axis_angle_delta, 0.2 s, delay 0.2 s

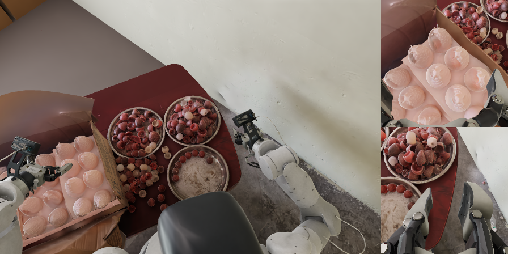R 455 -197 228, 77 29 -57, 36 -93 1, 35. L 360 439 342, 75 -30 -58, -39 -92 -2, 126. Camera 43 17 1169, 42 -3 -91, -9 -100 -1

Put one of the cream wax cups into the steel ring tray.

right position: 0.2 5.9 -3.1; rotation: -0.38 0.88 0.28 8.6; gripper: 3.4
